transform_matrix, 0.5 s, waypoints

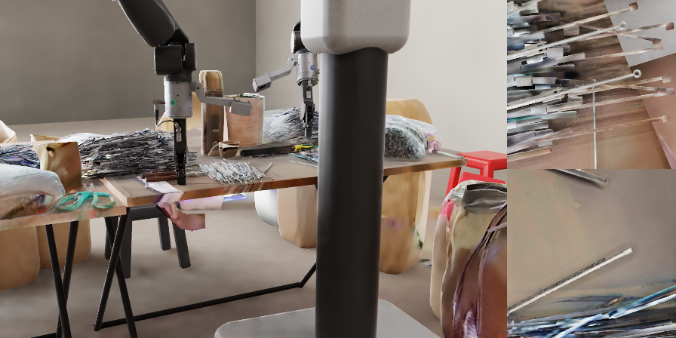R 335 -69 70, -41 13 -90, 86 -28 -43, 0. L 181 302 7, 0 0 -100, -96 26 0, 1. Camera -1027 579 284, 92 -34 -20, -34 -94 -1
right matrix: 0.303 0.860 -0.411 0.335 0.953 -0.275 0.126 -0.069 -0.005 -0.430 -0.903 0.070; gripper: 0.000
left matrix: -0.264 -0.965 0.002 0.181 -0.965 0.264 0.000 0.302 -0.001 -0.001 -1.000 0.007; gripper: 0.001

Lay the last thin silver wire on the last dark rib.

left matrix: -0.265 -0.964 0.002 0.179 -0.964 0.265 0.001 0.302 -0.001 -0.001 -1.000 0.008; gripper: 0.000
